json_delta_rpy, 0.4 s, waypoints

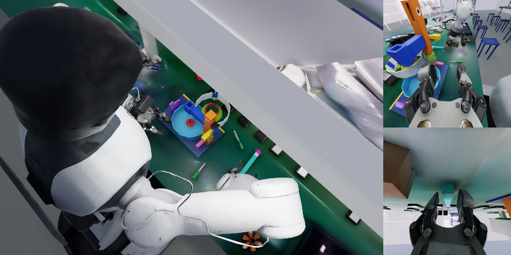R 324 -328 21, 38 4 -92, -11 99 0, 45. L 228 7 176, 26 -96 -8, -97 -26 -4, 46. Camera 54 -318 1131, 24 25 -94, 71 -70 0

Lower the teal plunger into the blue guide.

{"right": {"position": {"x": 2.0, "y": 0.1, "z": -6.4}, "rotation": {"roll": -0.1, "pitch": 0.0, "yaw": -0.1}, "grip": 0.38}, "left": {"position": {"x": 0.2, "y": 0.0, "z": 0.0}, "grip": 0.38}}
